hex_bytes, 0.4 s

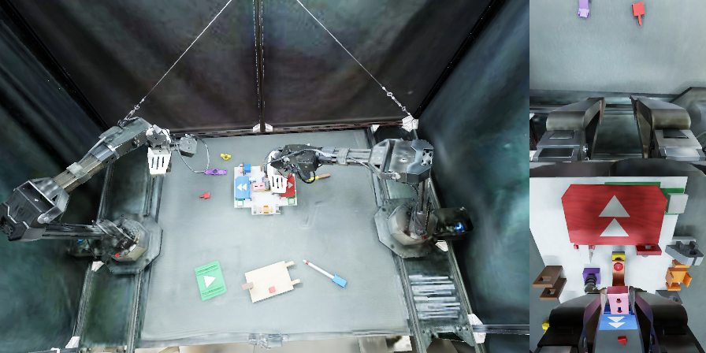R -12 978 442, -27 96 -1, 4 0 -100, 24. L -331 865 454, 0 100 -1, 7 -1 -100, 25. Camera 1036, -2 90 43, 100 2 0

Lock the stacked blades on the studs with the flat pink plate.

7F57FD80A81E7E37E4FFF800800800800800800996
